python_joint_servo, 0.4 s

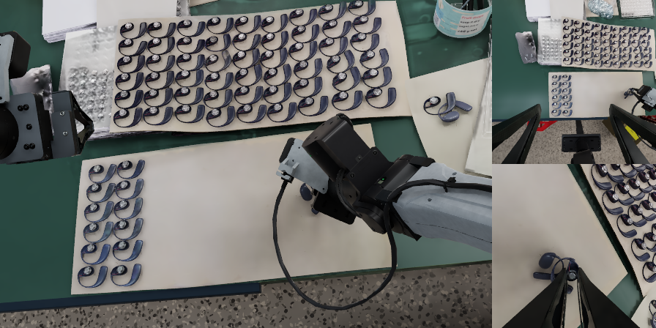R joints 41 90 41 -8 3 -24, 276 -27 39, 44 31 -84, 83 -49 26, 18. L joints 13 76 97 -84 7 12, 270 292 311, 47 -2 -88, -1 -100 2, 98. Camera 7 -22 732, 41 16 -90, -4 -98 -20
right.servo_j([0.708, 1.566, 0.711, -0.146, 0.057, -0.414])
right.gripper.move(0.018)
left.servo_j([0.230, 1.334, 1.698, -1.467, 0.123, 0.201])
left.gripper.move(0.098)

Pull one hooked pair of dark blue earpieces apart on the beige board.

right.servo_j([0.760, 1.470, 0.551, 0.226, 0.161, -0.408])
right.gripper.move(0.013)
